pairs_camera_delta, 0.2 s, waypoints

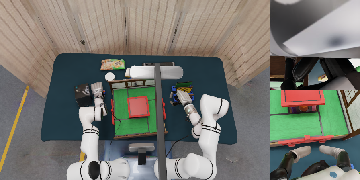R 233 64 1136, -58 24 78, 3 -95 32, 16, tips 14 96 114, 4 116 149, -8 77 94, -25 82 78, -43 75 77. L -245 14 1321, 43 23 87, -29 -88 37, 59, tips 24 87 129, 44 136 145, 34 76 79, 51 74 70, 61 80 51. Camera 1238, 1 -40 -92

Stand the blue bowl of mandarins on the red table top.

R: position x=+1 y=+0 z=-1 rotation rx=+0.0 ry=+0.0 rz=-0.1 grip=+6 thumb thumb_x=+0 thumb_y=+0 thumb_z=-1 index index_x=+0 index_y=-1 index_z=+0 little little_x=+0 little_y=+0 little_z=+0 | L: position x=+0 y=+0 z=+0 rotation rx=-0.4 ry=+0.4 rz=-0.1 grip=-39 thumb thumb_x=-3 thumb_y=+5 thumb_z=-7 index index_x=+0 index_y=-11 index_z=-1 middle middle_x=+0 middle_y=+0 middle_z=+0
